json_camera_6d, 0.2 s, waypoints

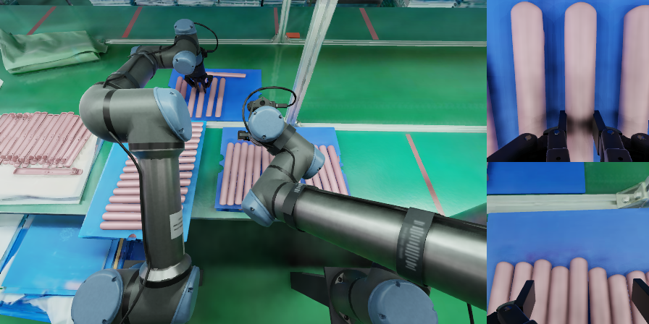R 57 -88 729, 3 -2 100, 100 2 -3, 87. L -208 -362 998, 2 41 91, 100 2 -3, 25. Camera 733, -1 -46 -89
{"right": {"position": [0.057, -0.088, 0.729], "rotation": [0.022, -1.000, -0.023, 0.999, 0.022, -0.029], "gripper": 0.087}, "left": {"position": [-0.208, -0.362, 0.998], "rotation": [0.030, -0.912, 0.409, 0.999, 0.021, -0.026], "gripper": 0.025}}

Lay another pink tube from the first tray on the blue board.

{"right": {"position": [0.057, -0.088, 0.729], "rotation": [0.021, -1.000, -0.023, 0.999, 0.021, -0.029], "gripper": 0.088}, "left": {"position": [-0.207, -0.360, 1.002], "rotation": [0.030, -0.912, 0.409, 0.999, 0.021, -0.026], "gripper": 0.037}}
